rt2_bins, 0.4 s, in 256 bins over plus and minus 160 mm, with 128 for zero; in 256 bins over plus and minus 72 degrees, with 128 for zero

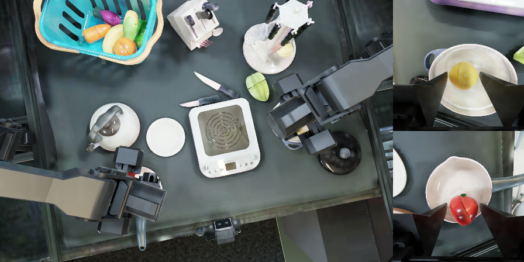R 185 -211 37, 16 -7 -98, 91 -37 17, 64. L 112 227 33, 17 3 -98, -97 -18 -18, 62. Camera 125 -28 702, -7 2 -100, 22 97 0

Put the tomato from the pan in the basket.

0 128 128 128 128 128 128 64 129 128 129 127 128 128 248
